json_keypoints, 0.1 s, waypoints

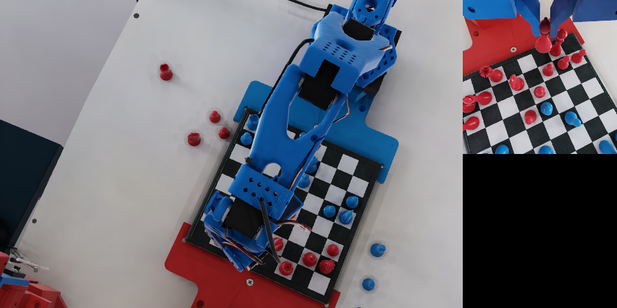R 269 -26 78, 3 1 -100, -46 -89 -2, 5. Camera 335 -12 725, -24 -10 -97, -40 92 0
{"arm": {"points": [265.8, -26.6, 198.3, 274.6, -14.5, 78.5, 263.1, -37.2, 78.1]}}

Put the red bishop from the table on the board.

{"arm": {"points": [264.8, -25.6, 184.5, 271.7, -15.8, 64.6, 262.6, -33.6, 64.3]}}
